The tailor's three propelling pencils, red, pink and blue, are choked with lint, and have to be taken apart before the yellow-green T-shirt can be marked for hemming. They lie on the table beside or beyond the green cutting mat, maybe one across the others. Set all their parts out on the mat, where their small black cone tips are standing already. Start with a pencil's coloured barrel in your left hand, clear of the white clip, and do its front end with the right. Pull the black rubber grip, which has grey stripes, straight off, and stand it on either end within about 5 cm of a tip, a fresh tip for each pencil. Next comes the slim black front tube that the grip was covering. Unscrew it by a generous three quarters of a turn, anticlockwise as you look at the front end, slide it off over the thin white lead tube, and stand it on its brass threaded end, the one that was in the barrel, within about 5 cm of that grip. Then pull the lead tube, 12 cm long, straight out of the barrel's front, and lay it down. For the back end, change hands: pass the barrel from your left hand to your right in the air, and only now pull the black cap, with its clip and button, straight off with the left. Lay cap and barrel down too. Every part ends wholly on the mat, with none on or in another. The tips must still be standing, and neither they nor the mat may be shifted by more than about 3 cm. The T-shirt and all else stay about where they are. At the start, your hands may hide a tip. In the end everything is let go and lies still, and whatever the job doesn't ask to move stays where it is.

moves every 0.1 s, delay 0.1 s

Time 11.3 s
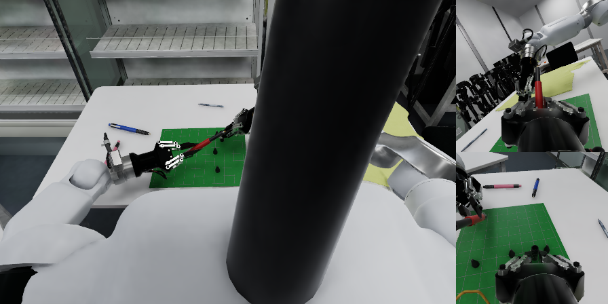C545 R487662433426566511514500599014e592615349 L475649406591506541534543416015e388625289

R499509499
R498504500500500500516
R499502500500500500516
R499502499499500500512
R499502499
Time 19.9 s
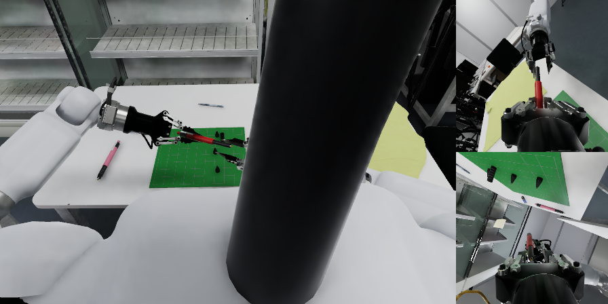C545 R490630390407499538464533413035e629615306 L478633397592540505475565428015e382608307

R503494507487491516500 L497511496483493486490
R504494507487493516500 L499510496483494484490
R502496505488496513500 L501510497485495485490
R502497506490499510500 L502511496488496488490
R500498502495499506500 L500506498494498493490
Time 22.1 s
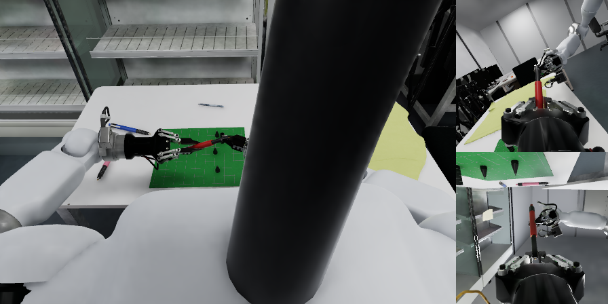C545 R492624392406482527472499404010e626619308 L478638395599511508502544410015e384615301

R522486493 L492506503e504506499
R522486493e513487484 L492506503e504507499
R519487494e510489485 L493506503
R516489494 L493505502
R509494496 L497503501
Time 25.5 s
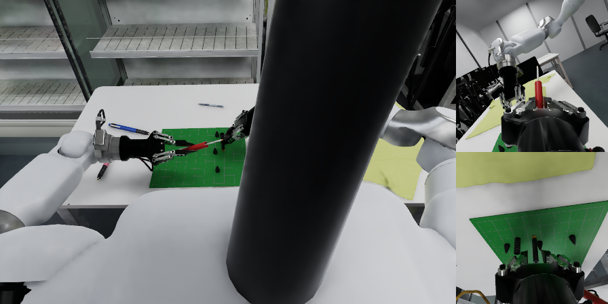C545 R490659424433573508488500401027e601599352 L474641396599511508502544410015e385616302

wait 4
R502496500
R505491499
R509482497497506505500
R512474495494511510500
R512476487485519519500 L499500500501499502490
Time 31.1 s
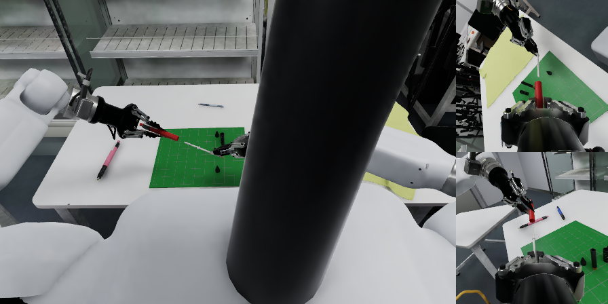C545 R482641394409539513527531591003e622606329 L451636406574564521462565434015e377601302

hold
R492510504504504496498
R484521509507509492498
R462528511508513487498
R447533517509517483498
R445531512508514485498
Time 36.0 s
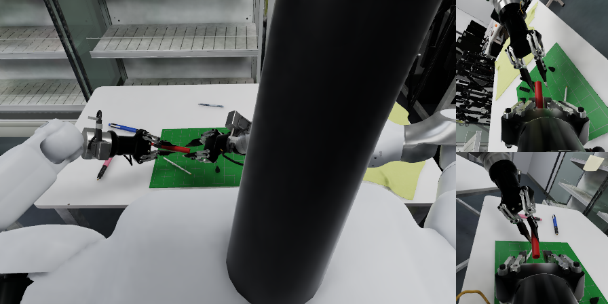C545 R462650404418549531519472594029e607595350 L457651406576551539481576438015e376604289

R501500502500500500473
R500500501500500500485
R500500500500500500486
R500500500500500500486
R500500500500500500486
L499500500500500500518
L499500500500500500518
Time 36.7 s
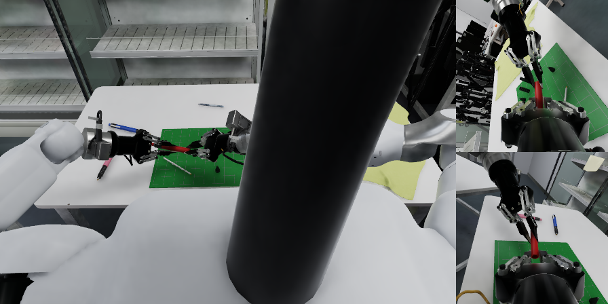C545 R462650405418549531519472594015e607594350 L457651406576551539481576438015e376604289

L499500500500500500515
L499500500500500500505
hold
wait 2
L492499501493497503500
L484499503486494506500
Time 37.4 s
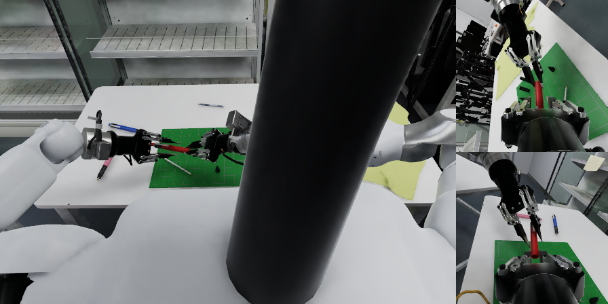C545 R463650405419549531519472594015e607594350 L457651406576553539481574436031e376604290

L478495506483493510500
L475495506480493512500
L479493508483494510500
L483493508486495508500
L491497504492497504469
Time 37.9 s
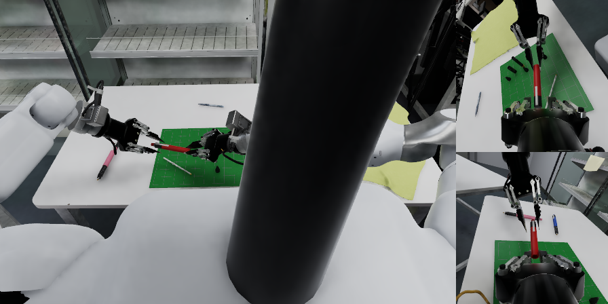C545 R462650405419549531519472594015e607594350 L445650406561575526480546414031e376601299

L498497504498499501469
L500502500499500501479
L501502500500500500486
L501502500500500500486
L500501500500500500486
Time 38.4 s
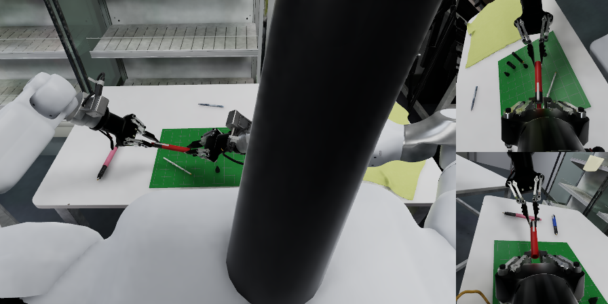C545 R463650405419549531519472594015e607594350 L444649408559577524481542411015e377601303

L498501500
L496501500
L487500502
L479499504e495487499
L475498506e494485499
L479498505
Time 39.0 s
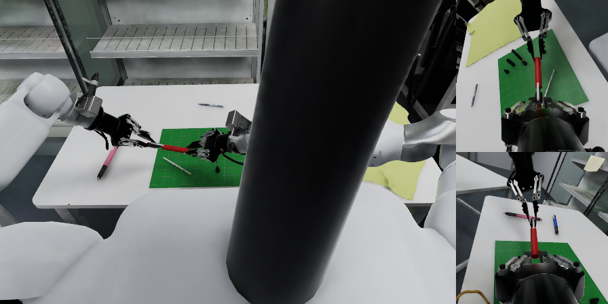C545 R462650405418549530518472594015e607594350 L439649408560577523480542412015e377599302

L490499502
L496499501
hold
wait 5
R499504509496505501490 L499507495494494499490
R497508517492510503490 L498513491489489498490
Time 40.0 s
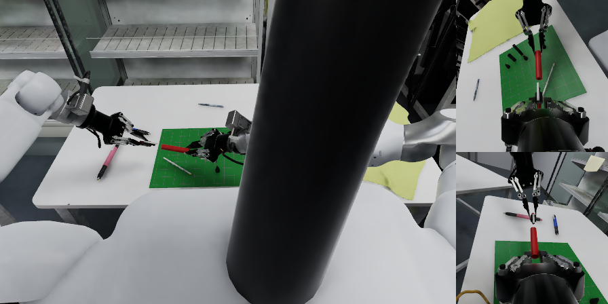C545 R462650405419549531520473594015e605596350 L435649409559577524483541410015e376597302

R489516535485521503490 L514523474479484497490
R484522550479530502490 L530528460471480495490
R481524542483526501490 L533530461475486495490
R486528533489521499490 L527531470481492497490e502504503
R494529516494511499490 L515527484490497498490e502501504
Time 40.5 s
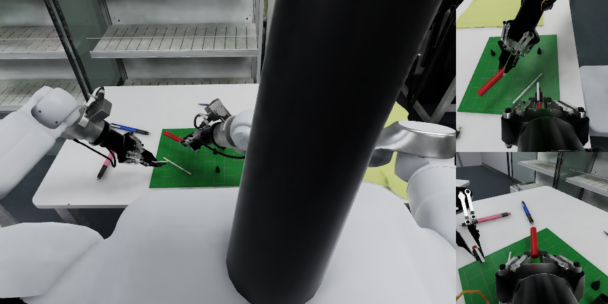C545 R456659424434558548557498582015e591606354 L444660396560579511511505401015e376599300

R497524504498503500490e491501503 L505523494
R502518502e498493504 L499515500
R500510500 L500511499
R499503500500499500514 L501505500500500500514
R499502499500499500513 L501503500500500500513
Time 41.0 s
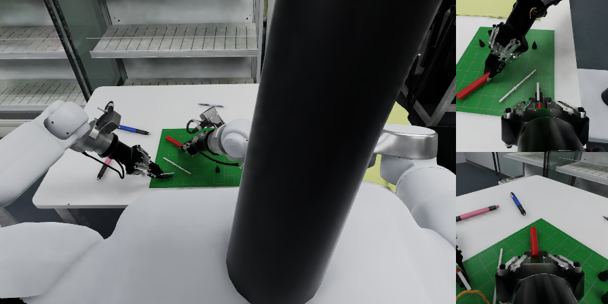C545 R455667427437559550562500578015e586608356 L447668393562579507512499401015e377600301

R499501499500500500511 L500502500500500500511
Re499494504 Le499496501
Re499493504
hold
hold
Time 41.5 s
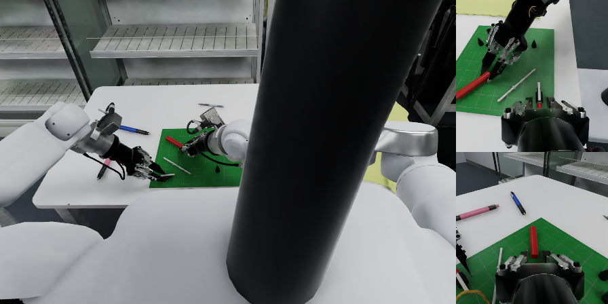C545 R455668427437559550562500578027e586606356 L447669393562579507512499401026e376599302

hold
hold
hold
hold
hold
hold
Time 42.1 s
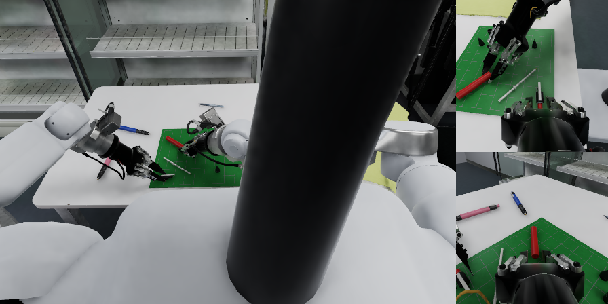C545 R455668427437559550562501579027e586606356 L447668393562579507512499401026e376599301

R503496498 L498495499
R505492497 L496491499
R511483494500501501500 L493483500500494499500
R515475492500503502500 L491477501501488497500
R515470490500505506500e523493492 L492479502500476493500
R513468488500507510500e523497489 L495485502499465489500
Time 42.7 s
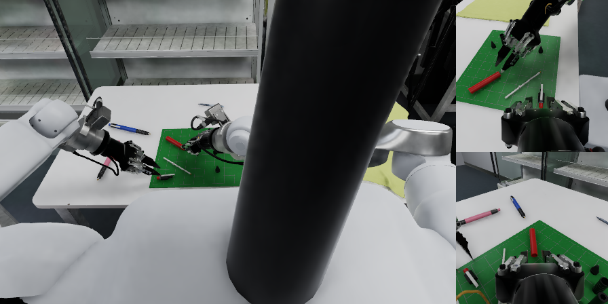C545 R459660424437558551564503576027e591605354 L444660395563576517527499404026e373594295

R513470489500509512500 L499494502493460486500
R511472489500510513500 L504499504489459483500
R510476490499509514500 L508500512485460483500
R509477491499509514500 L509501514481462484500
R509481493499508513500 L512497521481465487505
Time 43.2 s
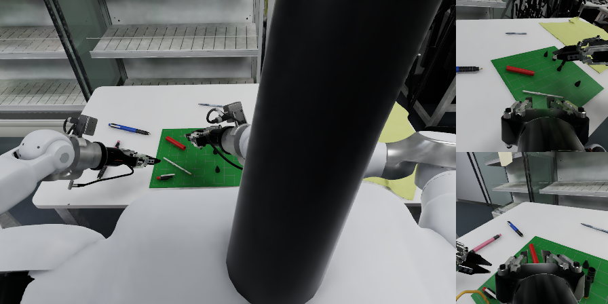C545 R465645420434544562574519565027e601608348 L443656402555565553582470451026e370587282

R506483493499507512500 L512498522480468489505
R507486496499507511505e505516485 L514493527481470490505e514531537
R505486496500506511505e504517485 L512492529481471492500e518526548
R506488497500505511500 L510494532479470496500
R506489497499505511500 L511496533478469498500
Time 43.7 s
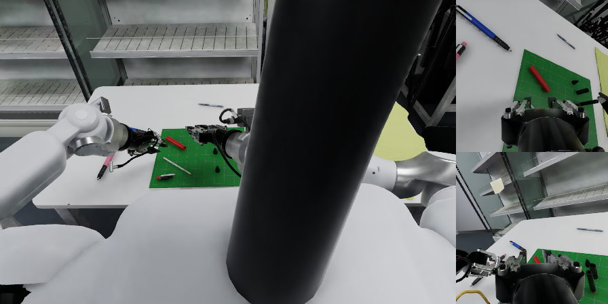C545 R467636417434530569575536555031e604615341 L446656415533578553584450522031e377602297

R506490498499505511500 L513497533479470500500
R505492498499505511500 L511500532480471501500
R504496499500504508500 L509502524486480501500e531491550
R503498499500502505500 L506503517492488501500e516483532
L498503508496494502500
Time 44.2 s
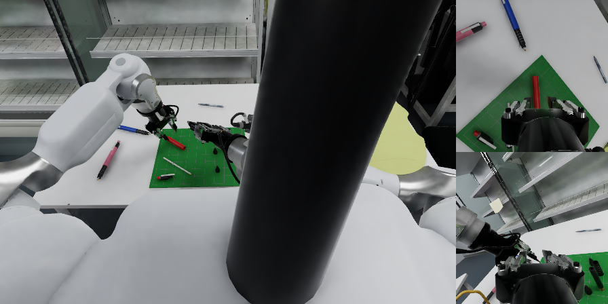C545 R469632417435520574571550549032e605620337 L450657429512593535561465571032e394609328

L501502502
hold
hold
hold
hold
hold
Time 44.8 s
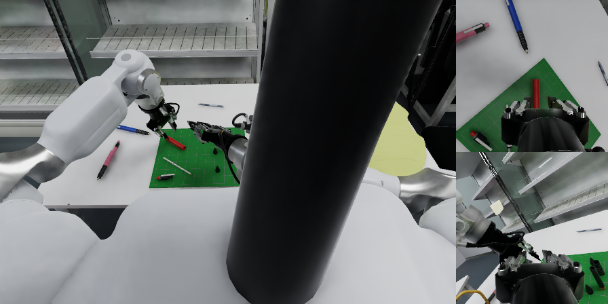C545 R469632416435519574571551549032e605620336 L450658430510594533559468574032e395606330

hold
L500500501505507502500
L499500502509514505500
R499500500 L494503501516527512500
R499500499 L493503502522537517500e469486468
R499499499 L488506498523541523500e467481465
R499499498 L486506497523542528500
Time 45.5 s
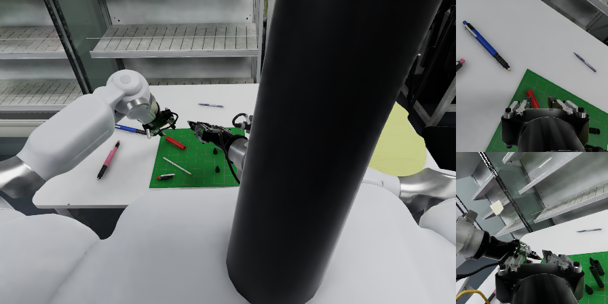C545 R470632416435519574571551549032e605620336 L447657433510583555590469531032e387603321

R499500498 L485507494520540532500
R498500498 L483508493518538534500
R499500498 L482507493516536535500e482470480
R498499497 L478506493515536538500e484467483
R498500498 L476503492513534540500
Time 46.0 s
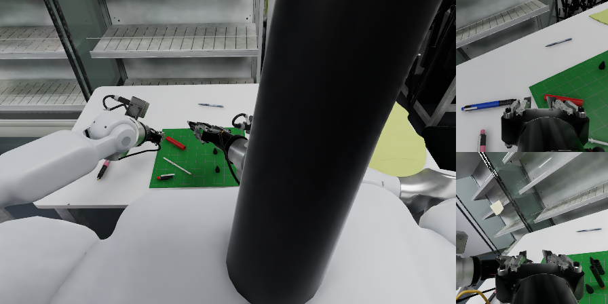C545 R469631416435519574571551549032e605620336 L438659432511566574587530461032e376592307

R498500498 L474503491512533542500
R498500498 L474501490509533543500
R498500498 L471501489507533544500
R498500498 L470498489505533544500
R498500499 L468499486503532544500
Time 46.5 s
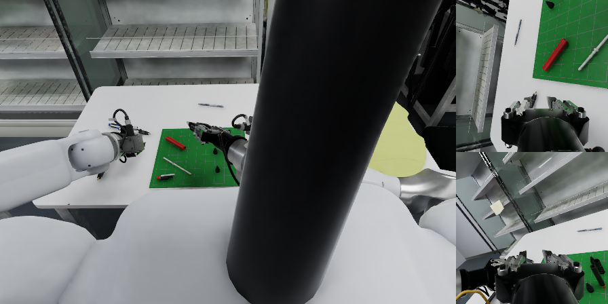C545 R469631415435519574571551549032e605620336 L424660428509561578505578438032e371580299

L468497486501534543500
L468497485498534542500
L465496486496535541500
L466495485495536539500
L467496486493536536500
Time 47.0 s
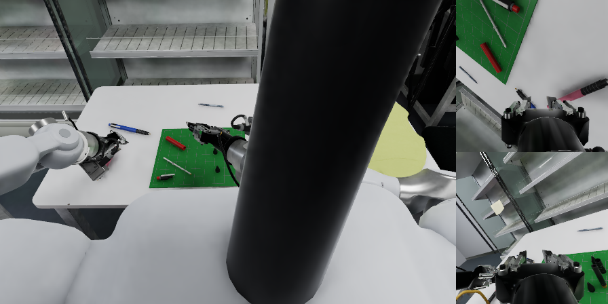C545 R469631415435519574571551549032e605620336 L409660419508572569416542465032e369572291

L470499487491536533500
L478499493494527523500
L485499497496516513500
L494501498497508506500
L498499502
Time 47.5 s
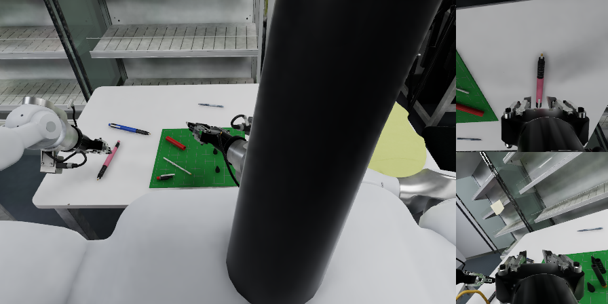C545 R469631415435519574571551549032e605620336 L398660414505583555400500509032e369570290

hold
hold
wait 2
L500507504
L500515507
L500521507500500500496
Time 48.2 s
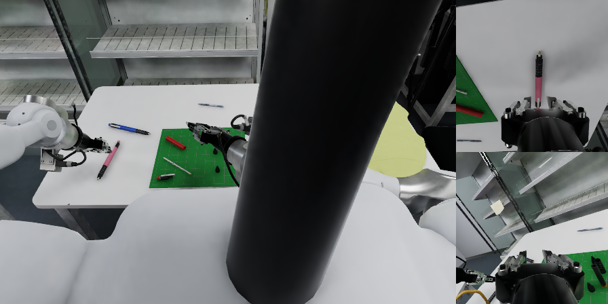C545 R469631415435519574571551549032e605620336 L398661416505583555401499511032e369570291

L500523506
L500518504500500500495
L500512502
L499506501500499500472
L500503500500499500473
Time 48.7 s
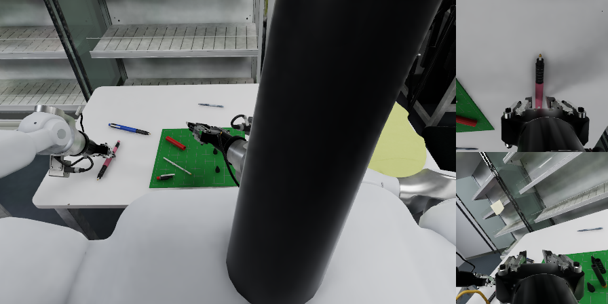C545 R469631415435519574571551549032e605620336 L398668418505583555401499511022e370572296

L500501500500500500483
L501501500500500500486
L500501500500500500486
L500501499500500500486
L500493499
L500485499
R500500499 L508474505501492491490
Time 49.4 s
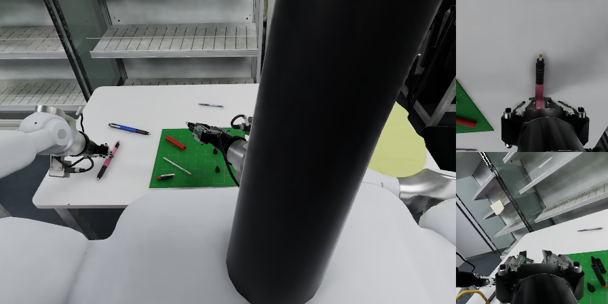C545 R469631415435519574571551549032e605620336 L398668417505584555401499510014e370572296

R499500498501500499500 L516466511502484482490
R496500494504499497500 L531469516500474471490
R492500490506498495500 L544475519498468463490
R490499488507498494500 L555481516493467461490
R489498487508497493500 L559483510489467460490
